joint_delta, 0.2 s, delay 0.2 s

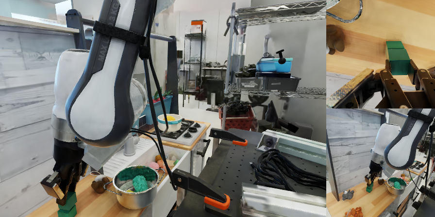R joints 17 54 1 -109 -9 178 5, 605 222 67, 23 9 -97, -35 94 0, 28. Camera 209 417 382, 51 -82 -25, -85 -53 0

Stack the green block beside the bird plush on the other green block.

R502514499516500498501521
